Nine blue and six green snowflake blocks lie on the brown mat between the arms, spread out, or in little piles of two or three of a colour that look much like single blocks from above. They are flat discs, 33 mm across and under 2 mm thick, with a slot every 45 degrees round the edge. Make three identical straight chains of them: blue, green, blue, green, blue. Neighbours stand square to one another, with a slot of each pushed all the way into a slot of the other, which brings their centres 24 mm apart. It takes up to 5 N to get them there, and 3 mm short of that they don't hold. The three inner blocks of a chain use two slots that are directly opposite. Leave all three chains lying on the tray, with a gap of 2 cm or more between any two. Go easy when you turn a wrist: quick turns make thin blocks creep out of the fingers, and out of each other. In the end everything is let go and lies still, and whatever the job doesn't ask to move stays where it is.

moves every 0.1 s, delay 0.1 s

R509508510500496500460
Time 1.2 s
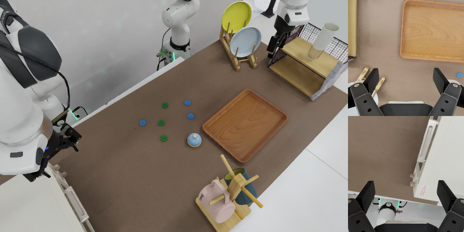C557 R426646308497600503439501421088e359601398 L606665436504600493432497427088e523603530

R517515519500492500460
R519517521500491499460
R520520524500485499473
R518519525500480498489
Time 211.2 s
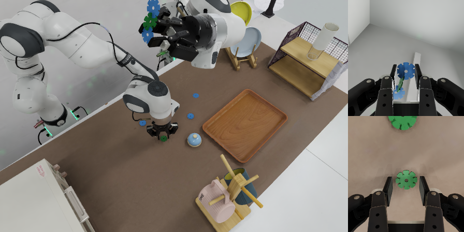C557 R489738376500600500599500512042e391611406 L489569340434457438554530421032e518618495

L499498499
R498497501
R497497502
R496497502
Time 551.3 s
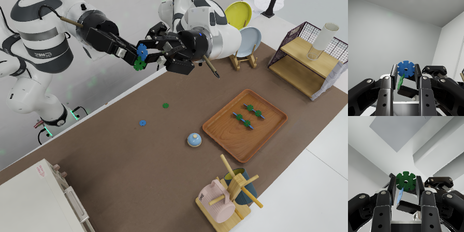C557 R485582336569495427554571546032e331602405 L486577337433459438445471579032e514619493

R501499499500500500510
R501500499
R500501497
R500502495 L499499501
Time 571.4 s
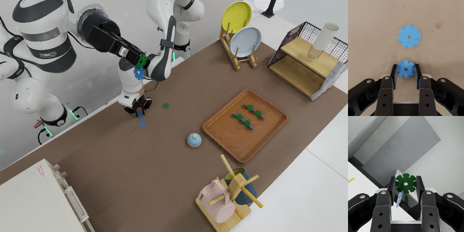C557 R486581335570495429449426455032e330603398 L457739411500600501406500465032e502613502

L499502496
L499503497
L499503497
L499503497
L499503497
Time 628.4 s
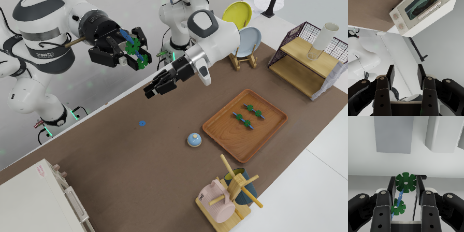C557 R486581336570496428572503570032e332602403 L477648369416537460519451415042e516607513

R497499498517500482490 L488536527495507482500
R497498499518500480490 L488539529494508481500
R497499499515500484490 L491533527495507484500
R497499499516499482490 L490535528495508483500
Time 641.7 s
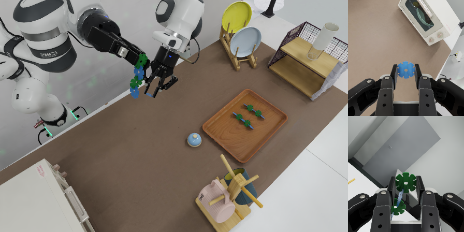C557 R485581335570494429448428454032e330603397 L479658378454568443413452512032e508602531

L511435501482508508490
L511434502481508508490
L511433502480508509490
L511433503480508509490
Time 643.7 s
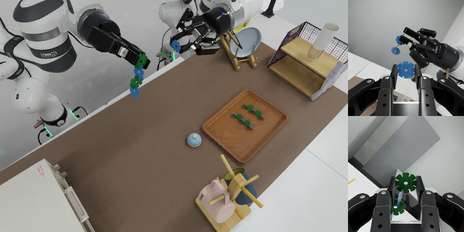C557 R485581335570494429448428454032e330603397 L503592362429491430439458567032e515604521

L498434483476501509490
L490440479476500510490
L484444477475500510490
L478452477479500508490
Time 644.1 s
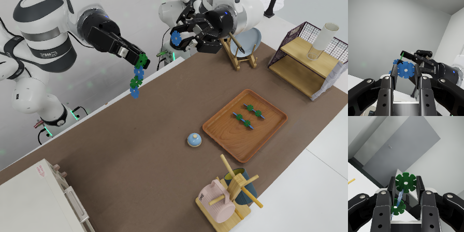C557 R485581335570494429448428454032e330603397 L502582354431474433442465574032e517608512

L477458479483500506490
L480461483487499505490
L490462492489498504490
L492463496491498504490
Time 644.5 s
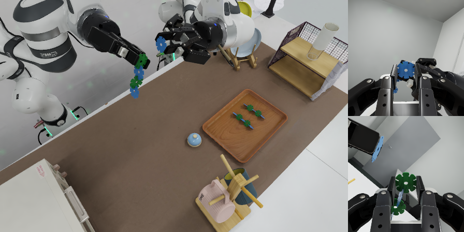C557 R485581335570494429448428454032e330603397 L494579345431465437445470578032e516613502

L494464499492498503490
L494465500492497503490
L494467501492498503490
L495468502493498503490
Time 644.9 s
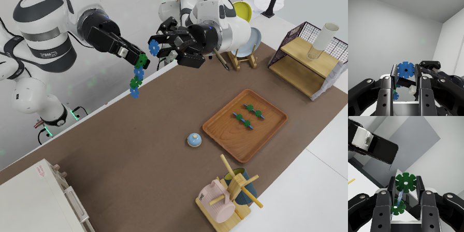C557 R485581335570494429448428454032e330603397 L491578342431464437444471578032e516616498

L498469505493498503490
L499469505493498503490
L498469505493498503490
L497469504493498503490
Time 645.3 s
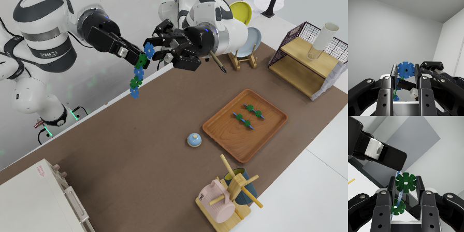C557 R485581335570494428448428454032e330603397 L489578339431463437444472578032e515617496

R501501502 L498469505493498503490
R502500504 L498469507493499503490
R503500505 L499469509493499503490
R503500506 L500469510494499503490
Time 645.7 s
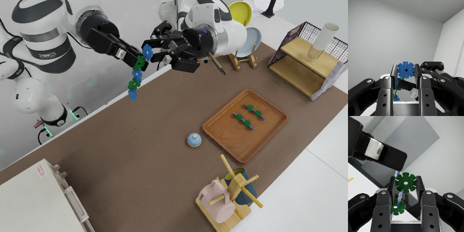C557 R485581334569494428447428455032e330603397 L488578338431463437444472578032e515618494

R503501507 L500469510494499503490
R503501507 L500469510494499503490
R503501506 L500472509494499503490
R502504503 L501480507496499503490
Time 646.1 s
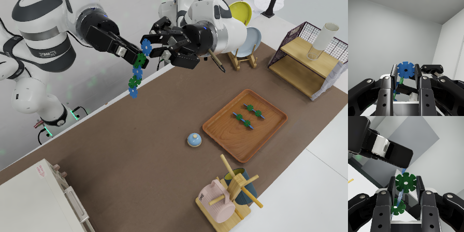C557 R485580335570494428447428455032e330603397 L488574339432461438444473578032e515618494

R501506499 L501487506497499502490
R498503493 L504497503
R496500490 L505503502
R496499491 L505504502
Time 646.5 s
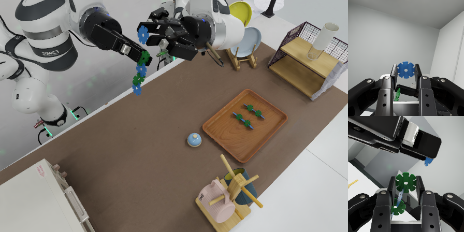C557 R486582338571495430449428454032e330603397 L487569340433457439444475579032e515618494

R497499493 L503504502
R497498495 L501504502
R498497498 L499504503
R499497499 L498502503
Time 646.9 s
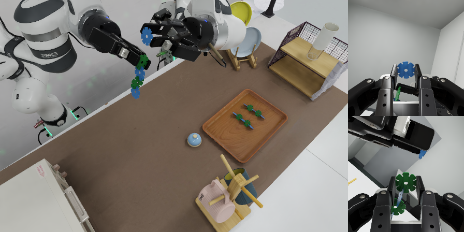C557 R486582336570495429448428454032e330603397 L489570340434457439444475579032e515618494

R499497499 L498501504
R499497499 L499499503
R499497500 L499499503
R499497500
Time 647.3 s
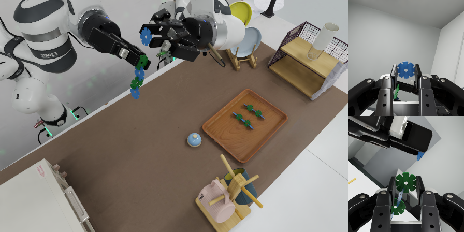C557 R486582335570495429448428454032e330603397 L488570340434458439444474579032e515618495

R499498500
hold
hold
hold
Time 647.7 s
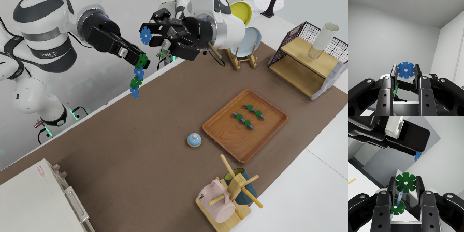C557 R486581335570495429448428454032e330603397 L488570341433458439444475579032e515617496

hold
L500502497
L499504496500499499490
L499505495
L498507494
L498507493
L498506493
L498506493
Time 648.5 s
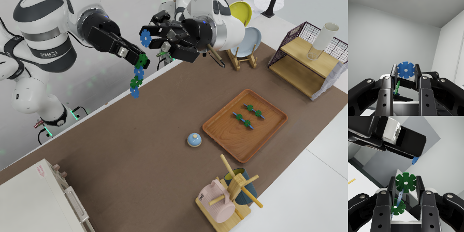C557 R485581335570494429448428454032e330603397 L488572341433458439443475579032e515617496

L498505492
L499504493
L499503493
L499503493
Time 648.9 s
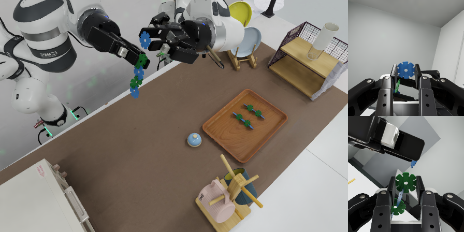C557 R485581335570494429448428454032e330603397 L488573340433458438443475579032e515617495

L499503493
L500503493
L500502494
L500500495
L500497496
L500496497
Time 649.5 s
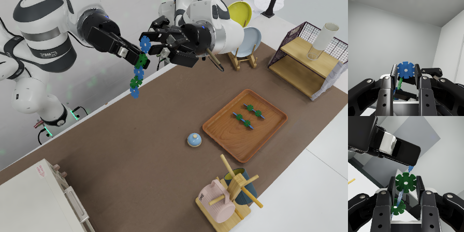C557 R485581335570494429448428454032e330603397 L488574339433458438443475578032e515618495

L500497498
L499499499
L499500499
hold
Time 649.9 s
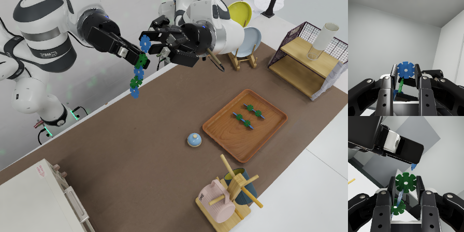C557 R485581335570494429448428454032e330603397 L488573339433458438443475578032e515619494

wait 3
L500502501
L499503500
L499503500
L499503500
L499503501
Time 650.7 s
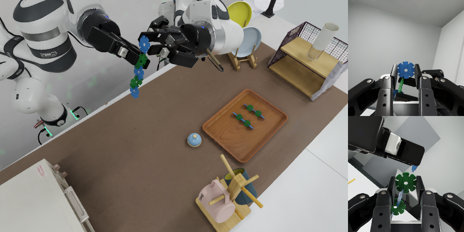C557 R485581335570494429448428454032e330603397 L487574338433458438443475578032e515619494

L499502501
L499502501
L500502501
L500502501
L500502501
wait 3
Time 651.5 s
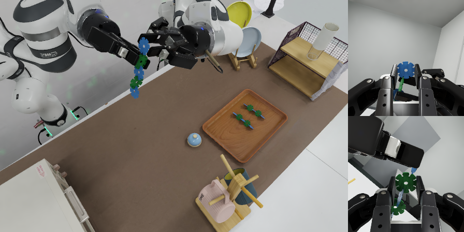C557 R485581335570495429448428454032e330603397 L487574338434458438443475578032e515619493

L500499502
L500499502
L500501502
L499503502
L499504501
L498504501
L498503502
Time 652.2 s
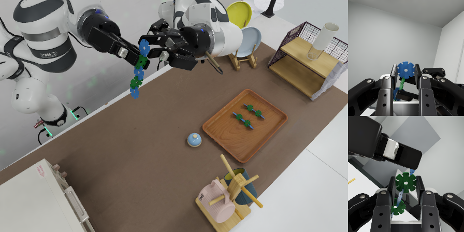C557 R485582335570495429448428454032e330603397 L487575338434458438443475578032e515619493

L498502502
L498502502
L498502502
L498502502
L498502502
L498502502
L498502502
L498501502
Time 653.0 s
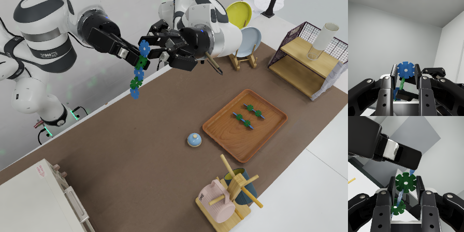C557 R485582335570495429448428454032e330603397 L487575338434458438443475578032e515619494

L498501502
L498501501
L498501501
L498501500
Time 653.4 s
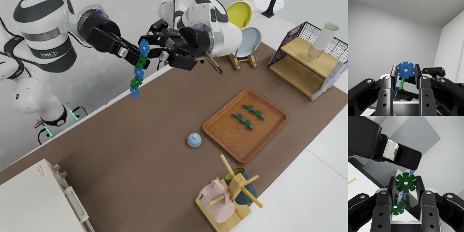C557 R485582336570495429448428454032e330603397 L487575338434458438443475578032e515619494

hold
hold
hold
L502499499
L502499499
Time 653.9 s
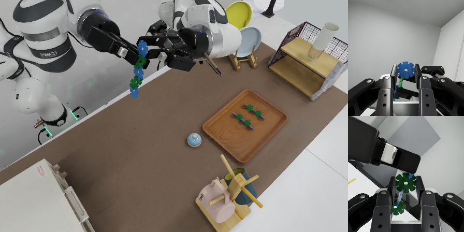C557 R485581336570495429448428454032e330603397 L486576338433458439443475579032e515619494

L501503498
L500506496
L500506496
R501499499501499498490 L500509495
R501499499503499497490 L499511494
R501499499500500500490 L499511494
R501499499497500503490 L499511494
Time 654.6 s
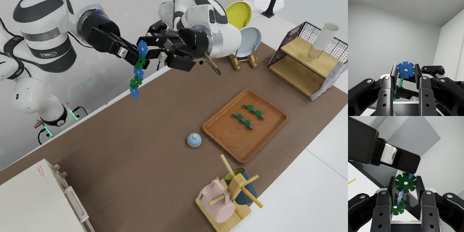C557 R485582336570495429448428454032e330603397 L486576338433458439443476579032e515619494

R501498500498500501490 L499510494
R501498500500500499490 L498510495
R501497500 L499506496
R501496500 L499502498
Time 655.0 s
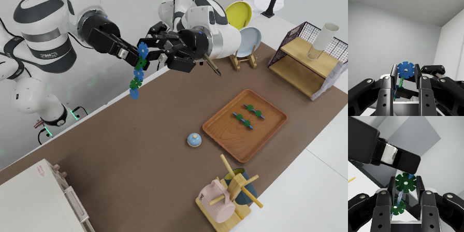C557 R485582335570495429449427455032e330603397 L486577338433458438443475578032e515619494

R501495501 L500498500
R501495501 L500497500
R501495501 L500497500
R501495501 L500497500
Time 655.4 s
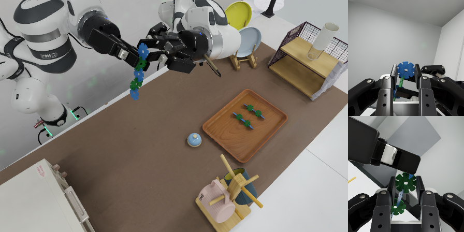C557 R485583335570495429448428454032e330603397 L486577338433458438443475578032e515619494

R501495501 L500498500
R501495500 L500498500
R501495500 L500498500
R501496500 L500498500
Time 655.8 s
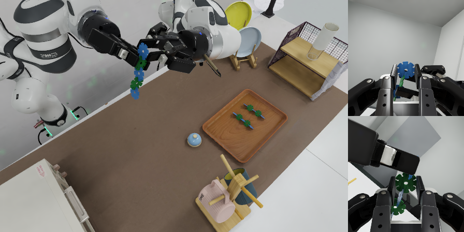C557 R485582336570495429447429454032e330603397 L486577338433458438443475578032e515619494

R501497499
R501498499
hold
hold
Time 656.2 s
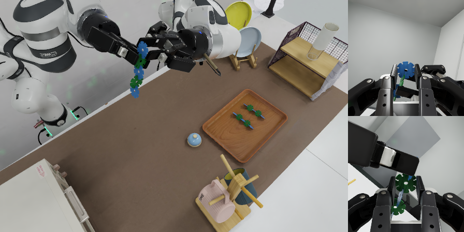C557 R485581336570494429447429454032e330603397 L486576338433458439443476578032e515619494

hold
hold
hold
hold
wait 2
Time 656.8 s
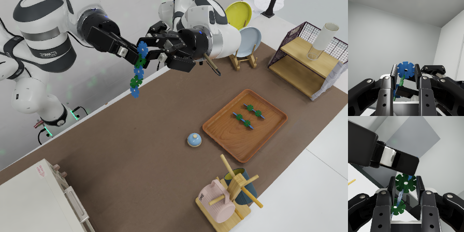C557 R485581336570494429447429454032e330603397 L486576338433458438443475578032e515619494

hold
L500501499500499500514
L500501499500499500511
L499501499500499500511
R500503499 L499500500
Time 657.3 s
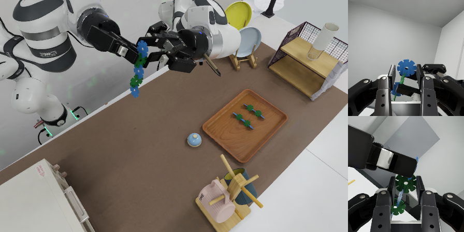C557 R485579335570493429446429455032e330603397 L486577338434458438443474578041e515619494

R502512501 L500494502
R502514501 L501493502
R502513501 L500492501
R500511501 L499491500
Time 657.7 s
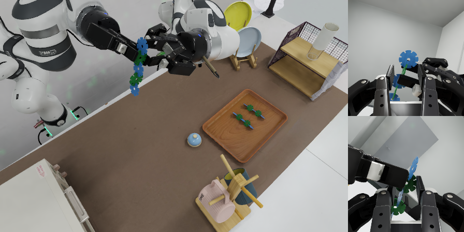C557 R486579335569493428446429455032e331603397 L486578337434459437443473578043e515619494

R498509501 L499492500
R497506501 L499493499
R496503501 L500495499
R496501502 L501495499
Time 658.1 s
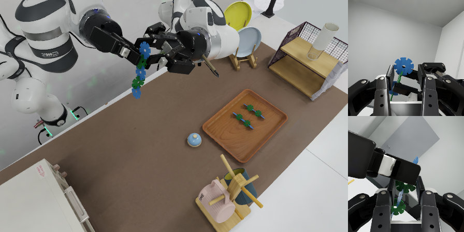C557 R486581335569494428447428455032e331603397 L485577338434458438443474578043e515619494

R496500502 L501495499
R496500502 L501495499
R496500502 L501496499
R496500501 L500497499
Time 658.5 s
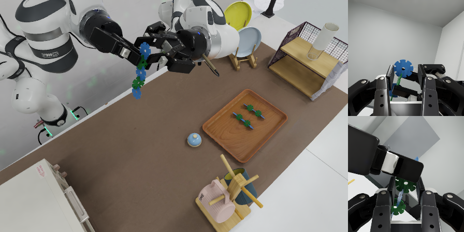C557 R486581335570494428447428455032e331603397 L485577338434458438443474578043e514619494

R496500501
R497500501
L500502498
L500502498
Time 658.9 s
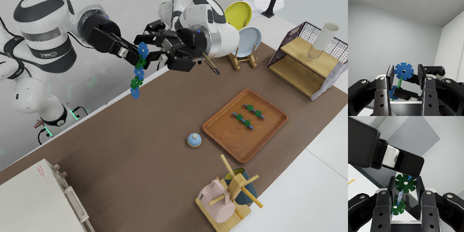C557 R485581335570494429447428454032e330603397 L485576338434458438442475578043e514619494

hold
hold
hold
hold
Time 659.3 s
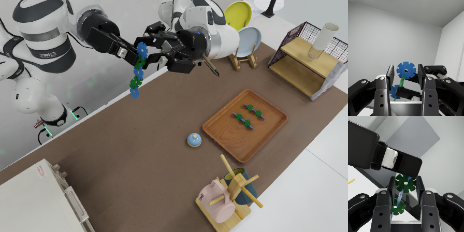C557 R485581335570494429447428454032e330603397 L485576337434458438442475578043e514619493

hold
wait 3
L500500501500500500460
L500500501500500500460
L500500501500500500460
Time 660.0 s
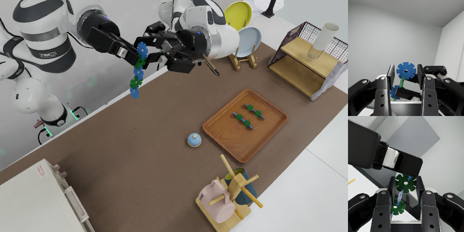C557 R485581335570494429447428454032e330603397 L485576337434458438442475578036e514619493

L500500501500500500469
R501499500500500500514 L500500501500500500469
R502500500500500500509 L500500501500500500469
R501500500500500500509
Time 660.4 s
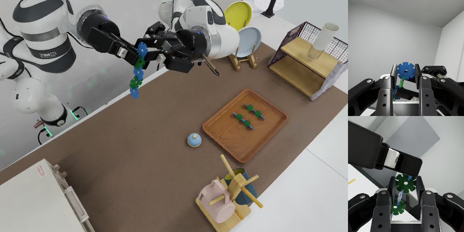C557 R485581335570494429447428454035e330603397 L485576337434458438443475578032e514619493

hold
hold
R501500499
R491501510
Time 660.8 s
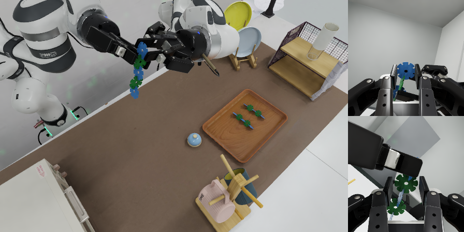C557 R485581336570494429447428454041e329603397 L485576337434458438443475578032e514619493

R480501521
R478502522
R466504526
R458506527
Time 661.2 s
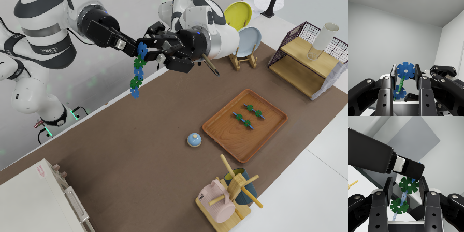C557 R484581341571493430447428454041e327604398 L485576337434458438442475578032e514619493

R461507522
R459508524 L510504511
R458509524 L520507522501500500490
R462508520500502502500 L524508526
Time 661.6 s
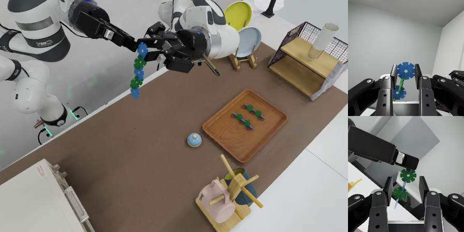C557 R477581349571493430447429453041e319607399 L486577337434458438442475578032e515619494

R469507512 L530509535506501500490
R477507504500502502500 L532511540511502500490
R483506497500502502500 L526511538512503500490
R488505496501503502500 L525514540516504499490
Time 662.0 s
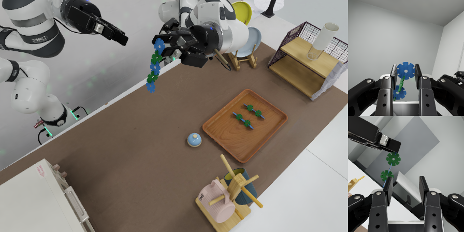C557 R471581354572493431447429453041e313610400 L495579344434461436442472577032e517614501

R489504495501503502500 L525517541518504498490
R490504496500503502500 L521516536516504499490
R490503497 L524518536516504499490
R492502498 L525521536518503499490
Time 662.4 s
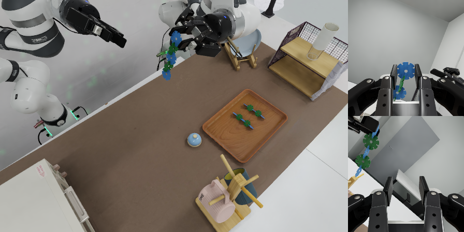C557 R470582354571494429448428454041e312610400 L503581353432471433443463573032e517608511

R494501499 L521521531516503499490
R497500500 L524523532517503500490
L525525532518503500490
L521524527516502500490
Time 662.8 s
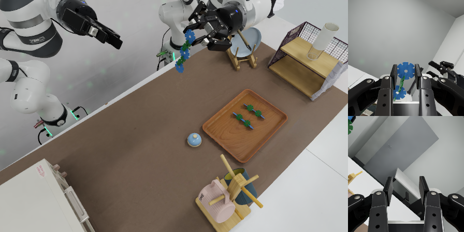C557 R468583353570494429447428455041e310611401 L511586361431481430444453568032e518605518

R502500500 L523526526516502499490
R502500500 L524529525517501499490
R502500500 L519527522516501500490
R502500500 L522529520517501500490
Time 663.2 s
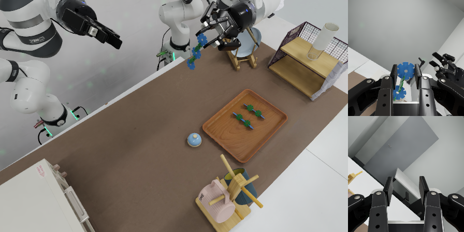C557 R467583353570494429447428455041e310611401 L519593366431492428443444561032e518604523

R502499500 L523533519518501500490
R502499500 L519529516516501500490
R502499500 L521532514516500500490
R502500500 L521535512518499500490
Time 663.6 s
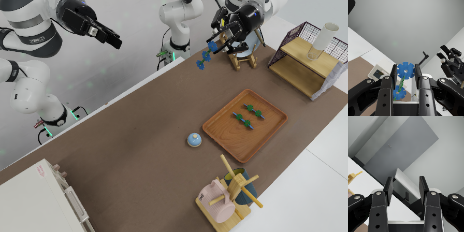C557 R467583353570494429447428455041e310611401 L527601370431503427443436552032e519604524

R502499500 L517531510516500500490
R502499500 L519534508517499500490
R502499500 L520538506518499500490
R502499500 L518534503516499500490
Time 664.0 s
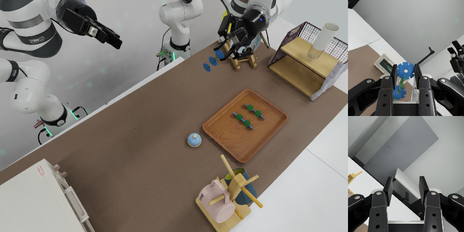C557 R467583353570494429447428455041e310611401 L533610372433513427442430541032e520604525

R502499500 L520537501516499500490
R502499500 L522540499517498500490
R502499500 L519536499516498500490
R502499500 L521537498517498500490
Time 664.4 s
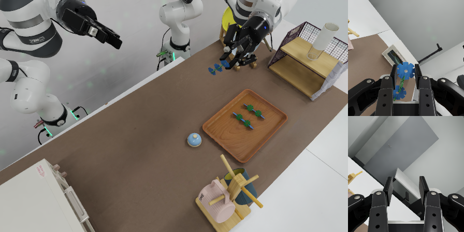C557 R467583353570494429447428455041e310611401 L539620373435524428440425529032e521604524

R502499500 L523539498518497500490
R502499500 L520532497515498500490
R502499500 L522534496516497500490
R502499500 L524536496517496500490
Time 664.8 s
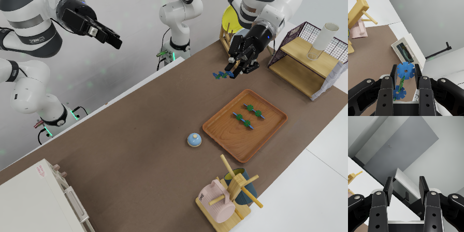C557 R467583353570494429447428455041e310611401 L544630374437534430439422517032e523605521

R502499500 L521531496515497500490
R502499500 L524533496516496499490
R502499500 L525536496517495499490
R502499500 L522531496515496499490
